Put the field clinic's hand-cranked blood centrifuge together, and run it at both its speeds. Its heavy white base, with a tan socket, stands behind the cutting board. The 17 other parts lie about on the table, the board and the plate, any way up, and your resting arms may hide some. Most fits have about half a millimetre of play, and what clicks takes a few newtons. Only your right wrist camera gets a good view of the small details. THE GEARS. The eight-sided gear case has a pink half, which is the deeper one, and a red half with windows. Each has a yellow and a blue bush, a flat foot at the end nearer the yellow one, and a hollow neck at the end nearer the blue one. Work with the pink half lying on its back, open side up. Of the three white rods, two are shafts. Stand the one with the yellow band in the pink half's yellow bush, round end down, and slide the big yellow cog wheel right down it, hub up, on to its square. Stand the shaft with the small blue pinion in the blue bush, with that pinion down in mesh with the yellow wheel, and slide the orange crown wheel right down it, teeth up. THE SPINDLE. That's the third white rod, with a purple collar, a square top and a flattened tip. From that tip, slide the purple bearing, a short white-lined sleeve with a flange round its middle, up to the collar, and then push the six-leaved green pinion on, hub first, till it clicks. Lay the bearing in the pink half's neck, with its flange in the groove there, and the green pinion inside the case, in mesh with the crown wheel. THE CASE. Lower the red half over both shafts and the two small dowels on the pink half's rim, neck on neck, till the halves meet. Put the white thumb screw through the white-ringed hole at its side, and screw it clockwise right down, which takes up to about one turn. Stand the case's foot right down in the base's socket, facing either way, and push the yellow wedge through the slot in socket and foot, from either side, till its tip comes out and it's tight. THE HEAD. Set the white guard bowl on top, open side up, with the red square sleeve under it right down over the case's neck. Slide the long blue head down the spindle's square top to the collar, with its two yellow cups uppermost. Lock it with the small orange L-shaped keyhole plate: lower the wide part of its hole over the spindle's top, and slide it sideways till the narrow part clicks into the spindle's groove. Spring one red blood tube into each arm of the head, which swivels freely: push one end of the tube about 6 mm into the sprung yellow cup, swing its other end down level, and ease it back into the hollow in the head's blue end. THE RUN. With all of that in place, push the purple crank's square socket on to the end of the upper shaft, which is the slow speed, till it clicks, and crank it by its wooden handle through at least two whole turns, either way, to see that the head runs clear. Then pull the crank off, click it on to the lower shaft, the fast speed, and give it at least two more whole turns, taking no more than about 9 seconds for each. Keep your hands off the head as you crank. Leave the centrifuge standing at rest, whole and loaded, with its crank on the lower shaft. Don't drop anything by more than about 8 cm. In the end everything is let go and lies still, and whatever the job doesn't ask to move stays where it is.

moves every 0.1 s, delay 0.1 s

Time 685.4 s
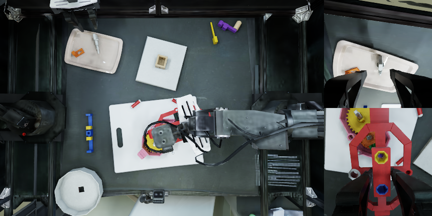C588 R514634240474596490466500594028 L432659330505595470401501486042

R469488472498479503490
R478487479498485503490
R480487481498487504490
R481487483499488504490
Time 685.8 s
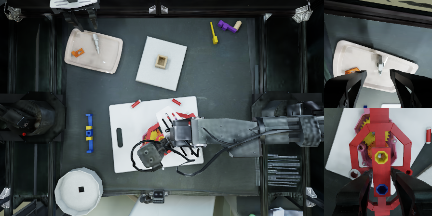C588 R506634233478596483446502584028 L432659330505595470401501486042

R483488484499490504490
R486488485499491504490
R488488487498492504490
R490487491498494504490
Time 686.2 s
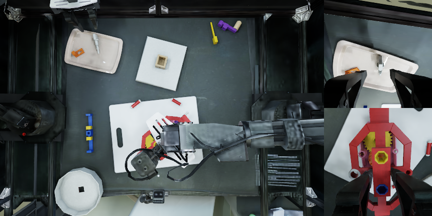C588 R502635229480596481437502578028 L432659330505595470401501486042

R493488493499496504490
R495490494499498504490
R495490494499498505490
R496493495499498504490
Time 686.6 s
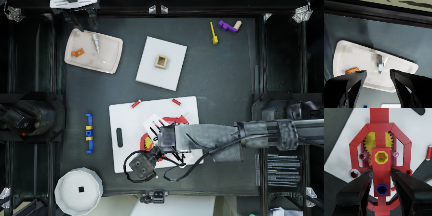C588 R501636228480596480435502576028 L432659330505595470401501486042

R497495495499498503490
R498496494499498503490
R498495494499499503490
R499494494499499503490
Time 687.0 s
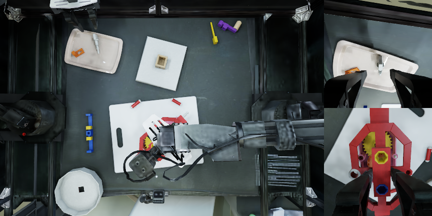C588 R500637228479596480435501576028 L432659330505595470401501486042

R499492495499498503490
R498491496499499503490
R498490495498499503490
R499490495499499503490
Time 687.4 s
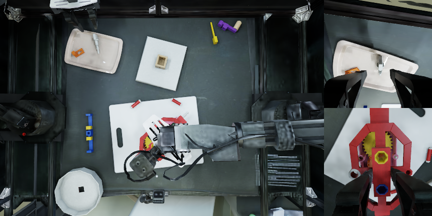C588 R500638228479596480435501576028 L432659330505595470401501486042

R499490496
R498489496499498503490
R498489496499498503490
R498489496499499503490
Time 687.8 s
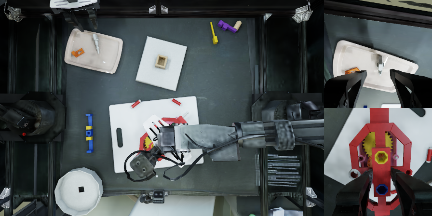C588 R500638228479596480435501576028 L432659330505595470401501486042

R498489496
R498489496499499502490
R498489496499499502490
R498488496499499503490
R497488496499499504490
R497488496499499504490
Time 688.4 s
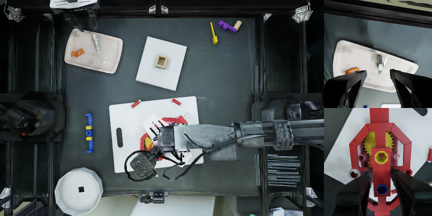C588 R501639228480596480434502575028 L432659330505595470401501486042

R497488496499499503490
R498487496499499503490
R498488496499499503490
R497488496499499503490
R497488496499499503490
R497488496499499503490
R497489495498499503490
R497490495498499503490
R497492495498499504490
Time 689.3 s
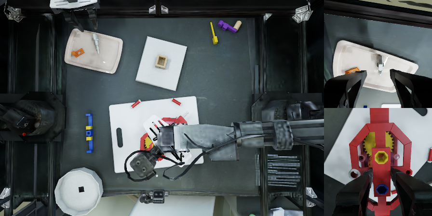C588 R501639228480596480434502576028 L432659330505595470401501486042

R496494496499499504490
R497495495499499503490
R498495495
R498495495
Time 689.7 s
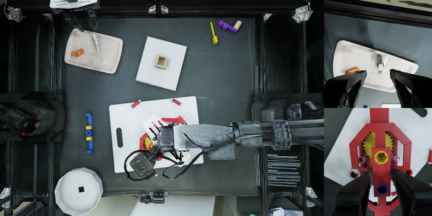C588 R500640228479596480435502576028 L432659330505595470401501486042

R498494495499499503490
R498494495499499503490
R498493495499499503490
R498493495499498503490
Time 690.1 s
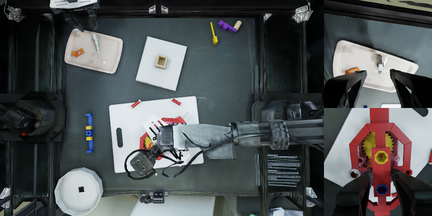C588 R500642228479596480435502576028 L432659330505595470401501486042

R499493495499498502490
R499493495499498502490
R499493495499499502490
R499493495498499503490
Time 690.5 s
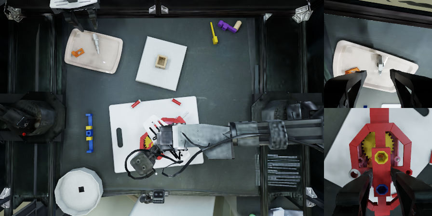C588 R500643228479596480435502576028 L432659330505595470401501486042

R498492494498499503490
R498491495499499503490
R498491496499499503490
R498492496499498503490
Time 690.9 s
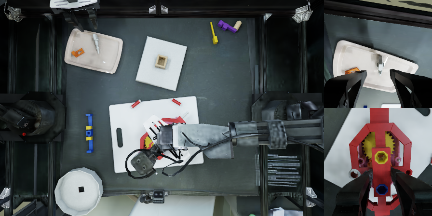C588 R500643228479596479435502576028 L432659330505595470401501486042

R498492495499498503490
R498493496
R498492496
R498492495
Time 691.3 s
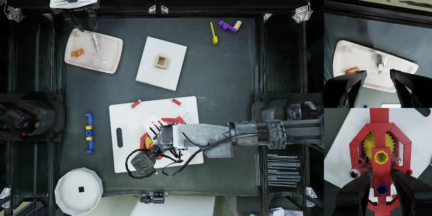C588 R500644228479596479435502576028 L432659330505595470401501486042

R499492495
R498490495
R498490495
R498490495
R498490495
R498490495
R498490497
R498491498
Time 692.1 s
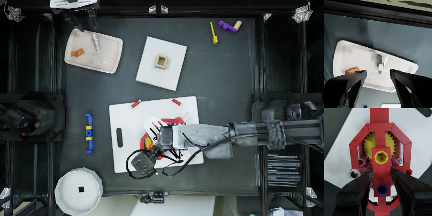C588 R500644227479595479434502575028 L432659330505595470401501486042

R498491499
R498491499
R498491499
R498493499
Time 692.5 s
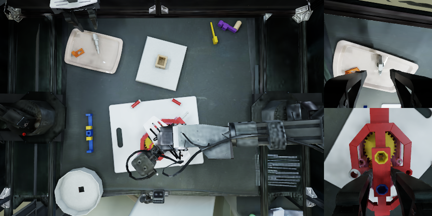C588 R500643227478595479434502575028 L432659330505595470401501486042

R498495499
R499497500
R499497500
R499497500
R499497500
R499497500
R499497500
R499497500
R499498500
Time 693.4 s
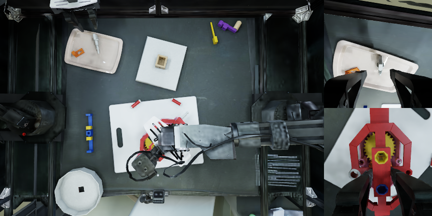C588 R500642226478595478434501575028 L432659330505595470401501486042

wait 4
R499500500
hold
R499500500
R499503500
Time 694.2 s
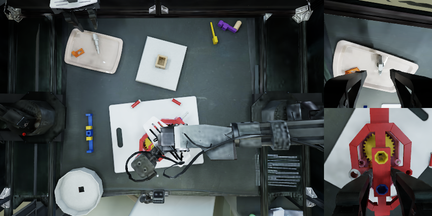C588 R500642226477595478433501575028 L432659330505595470401501486042

R499505499
R499508500501500499490
R500511500
R500516500
R501523500
